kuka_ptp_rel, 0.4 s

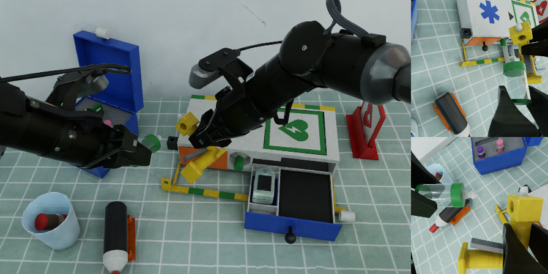R joints 33 114 -91 39 48 -45, 366 46 158, 16 65 -74, 80 -52 -28, 20. L joints -8 83 -58 -41 51 26, 308 137 185, 31 -56 -77, -36 -81 46, 27. Camera 10 22 557, 66 3 -75, 0 -100 -4

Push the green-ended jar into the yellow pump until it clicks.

R: GRIP(0.0)
L: PTP_REL {A1 -2.75, A2 2.60, A3 -3.24, A4 1.68, A5 0.22, A6 -4.11}
L: GRIP(0.0)
